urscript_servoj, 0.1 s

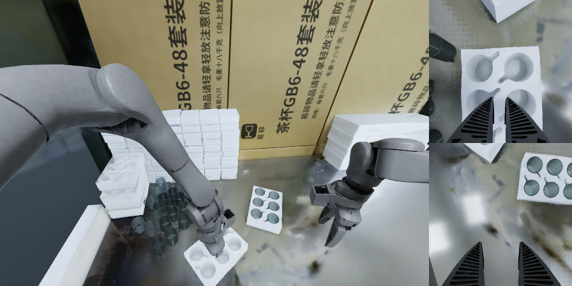R joints 41 -86 -114 -128 11 -53 58, 389 -359 182, 1 0 -100, 98 -21 1, 75. L joints -52 0 152 -104 -135 11 24, 389 28 47, 14 -7 -99, -78 -63 -6, 24. Base. Camera 51 24 778, 84 1 -55, 1 -100 0
servoj([0.7140, -1.4939, -1.9921, -2.2421, 0.1893, -0.9281, 1.0201]) # right
rq_move(97) # right
servoj([-0.8999, -0.0014, 2.6513, -1.8108, -2.3615, 0.1915, 0.4103]) # left
rq_move(205) # left
set_base([0.000, 0.000, 0.0000])

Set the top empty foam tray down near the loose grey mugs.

servoj([-0.8918, -0.0043, 2.6531, -1.8012, -2.3613, 0.1906, 0.4099]) # left
set_base([0.000, 0.000, -0.0002])
